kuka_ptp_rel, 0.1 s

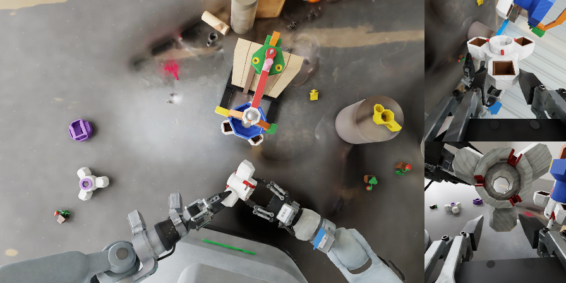R joints -80 40 -11 101 15 30 -23, 227 -4 265, 31 94 -17, 95 -30 9, 55. L joints 95 -23 22 -124 -135 -8 31, 195 40 327, 65 -71 -26, 51 15 85, 40. Camera 289 69 967, 5 7 -100, 23 -97 -5

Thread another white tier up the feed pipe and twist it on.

R: PTP_REL {A1 -0.63, A2 -0.97, A3 0.32, A4 0.15, A5 0.45, A6 0.82, A7 0.05}
R: GRIP(56.3)
L: GRIP(0.0)
